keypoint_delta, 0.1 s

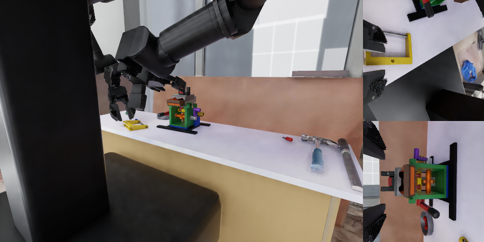R -27 69 746, 47 44 77, -86 2 51, 81. L -249 192 810, 39 71 -58, -85 4 -52, 33. Camera 231, 0 25 97, 100 0 0

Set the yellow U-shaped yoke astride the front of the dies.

R500500500504500498496500502 L503505496504500502496500498
